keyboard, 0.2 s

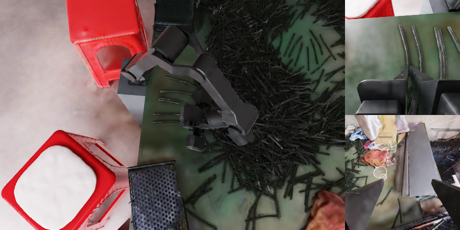R 169 481 -350, 75 66 -8, -10 -1 -99, 86. L 43 729 170, -58 81 11, 17 -1 99, 2. Camera 747, 0 97 26, 100 0 0

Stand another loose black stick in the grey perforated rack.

L> a3 r21 s8 k2 e2 l3 x2
